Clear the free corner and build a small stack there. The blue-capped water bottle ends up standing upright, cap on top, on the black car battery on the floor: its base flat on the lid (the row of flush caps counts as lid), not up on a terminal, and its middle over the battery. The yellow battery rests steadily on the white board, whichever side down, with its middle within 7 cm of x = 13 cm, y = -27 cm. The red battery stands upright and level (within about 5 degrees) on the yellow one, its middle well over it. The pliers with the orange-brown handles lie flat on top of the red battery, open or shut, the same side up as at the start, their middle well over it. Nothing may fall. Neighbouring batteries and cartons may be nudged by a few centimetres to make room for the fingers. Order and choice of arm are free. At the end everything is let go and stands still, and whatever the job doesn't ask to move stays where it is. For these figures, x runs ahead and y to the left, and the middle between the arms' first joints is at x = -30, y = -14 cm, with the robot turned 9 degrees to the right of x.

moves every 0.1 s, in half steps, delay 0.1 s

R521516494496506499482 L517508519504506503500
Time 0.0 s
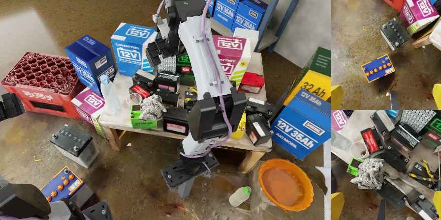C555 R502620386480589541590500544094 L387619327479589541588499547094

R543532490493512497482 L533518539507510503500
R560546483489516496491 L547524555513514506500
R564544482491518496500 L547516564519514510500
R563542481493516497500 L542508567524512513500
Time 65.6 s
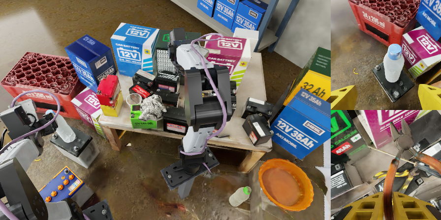C555 R529658404537582543576499435009 L383666353464559572589500545064

R423500490498500498491
R425506490496500497491
R425514488494500497491
R427514486493498497491
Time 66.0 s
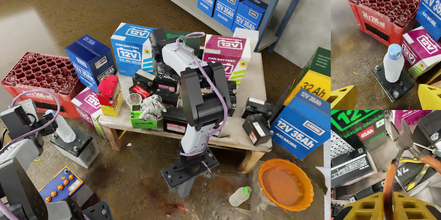C555 R514656404534582546579502439009 L383666353464559572589500545064

R427512486493498495491
R427512486495498495491
R425512486495498493491
R428514484493498493491
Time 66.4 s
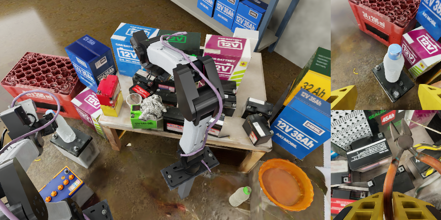C555 R500656403531582548582502443009 L383666353464559572589500545064

R427512486493500493491
R429512487493500493491
R430514485494498491491
R432514483494498491491
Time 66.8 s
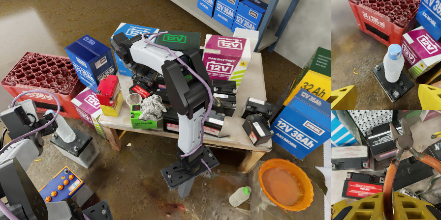C555 R485656403528582549584503446009 L383666353464559572589500545064

R432516483494496489491
R432516483494496489491
R434516484494496489491
R434516484494496489491
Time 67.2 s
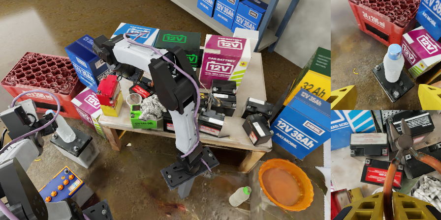C555 R471656402525582551586504450009 L383666353464559572589500545064

R434516484494496487491
R434518486494496487491
R434518484494496487491
R438520484493496484491
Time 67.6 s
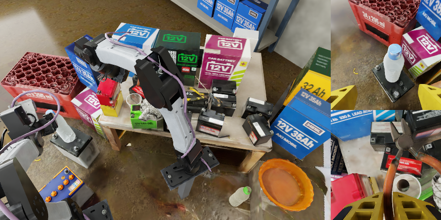C555 R456656402522582552588505454009 L383666353464559572589500545064

R438520482493494484491
R438520482493494482491
R441524481493494482491
R441528481493494482491
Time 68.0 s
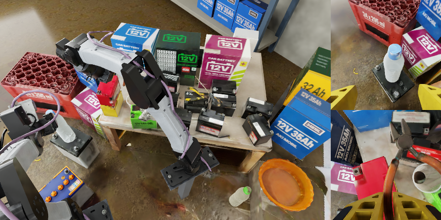C555 R441655402519583553590507458009 L383666353464559572589500545064

R471530482493496480491
R483542483495498481491
R491548484495500481491
R484548489497500485491
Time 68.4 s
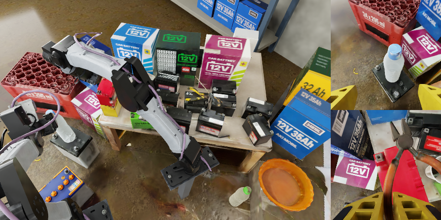C555 R432657400517583554592506460009 L383666353464559572589500545064

R488542490497500485491
R498546487497500483491
R504544491495500483491
R508546491495500483491
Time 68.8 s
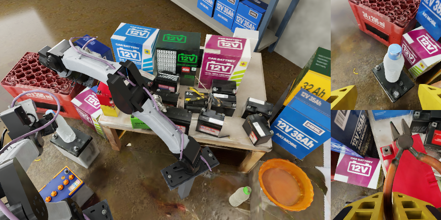C555 R428660400517582554592506461009 L383666353464559572589500545064

R508548491495500483491
R510548490495500483491
R510548490495500485491
R510550490495500485491
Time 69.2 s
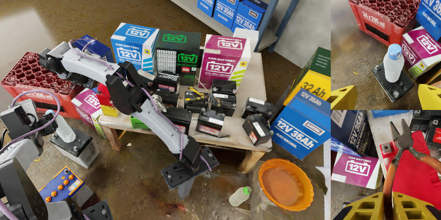C555 R427662400518583553592505461009 L383666353464559572589500545064

R512556490495500485491
R514552488495500483491
R514546488495500485491
R512536490497500485491
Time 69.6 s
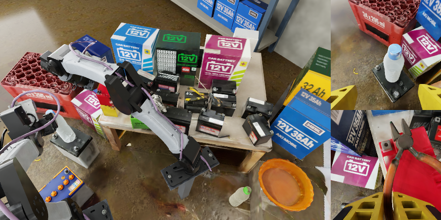C555 R427665400519583553592504460009 L383666353464559572589500545064

R512534490497500485491
R514534488495500485491
R514534488495500485491
R514532488495500485491
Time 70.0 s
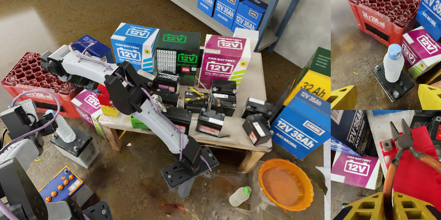C555 R427666400519583553592504460009 L383666353464559572589500545064

R514524490496500487491
R511512494498500491491
R509502498
R507502497
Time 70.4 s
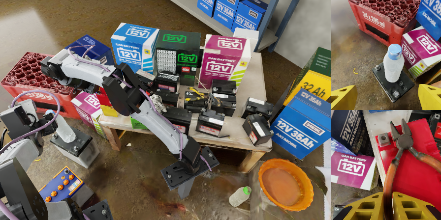C555 R428669399523582553592500461009 L383666353464559572589500545064

R506502499
R502502500
hold
hold
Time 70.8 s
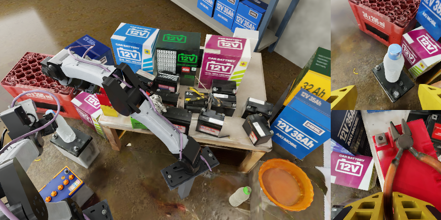C555 R428669399524582552592499461009 L383666353464559572589500545064

R500502500500500500523
R500502500500500500523
R500502500500500500518
hold
hold
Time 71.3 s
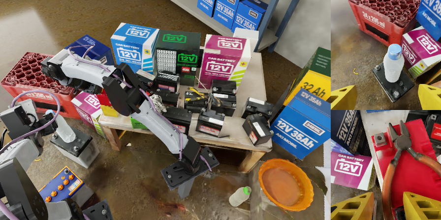C555 R429669399524582552592498461031 L383666353464559572589500545064

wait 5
R495490493
R493478484
R490466476
R487454469
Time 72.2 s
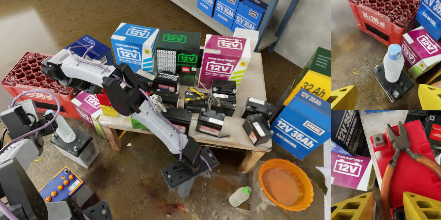C555 R429668399525582552592498460031 L383666353464559572589500545064

R502448456
R518448448
R533444441
R538420440501500506500
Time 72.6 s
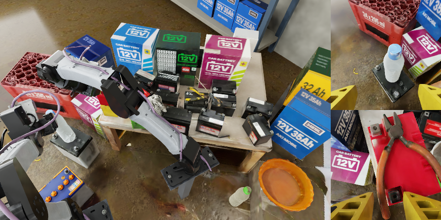C555 R429667393527582551592494461031 L383666353464559572589500545064

R533408445504502513500
R530412449504502513500
R519436465502502511500
R513458476501500506500
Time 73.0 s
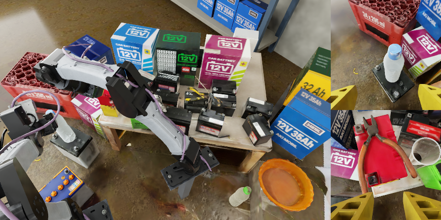C555 R434658386525582552592496461031 L383666353464559572589500545064

R506470487
R506472489
R504468491501500506500
R504468491501500506500
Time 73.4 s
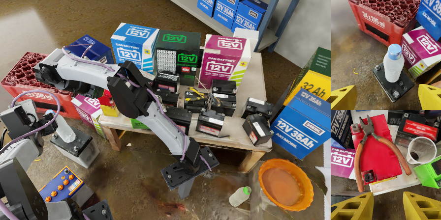C555 R435658385526582552592496461031 L383666353464559572589500545064

R502470490501500506500
R500474492501500506500
R499486496
R496496499
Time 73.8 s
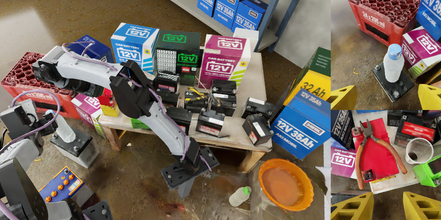C555 R436654383524582552592498460031 L383666353464559572589500545064

R496500501
R496500501
hold
hold
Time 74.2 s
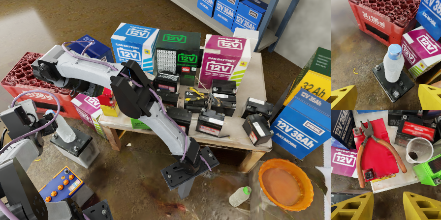C555 R435653383524582552592499460031 L383666353464559572589500545064

R500504502
R500504502
R500504502
R500504502
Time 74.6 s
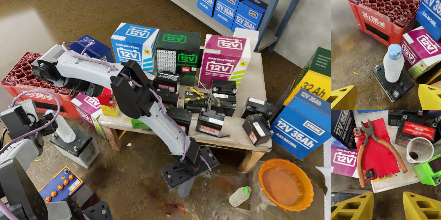C555 R435653383523582552592499460031 L383666353464559572589500545064

R500504502
R500504502
R500504502
hold
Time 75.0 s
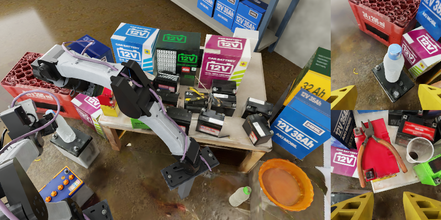C555 R435653383523582552592499460031 L383666353464559572589500545064

hold
hold
hold
hold
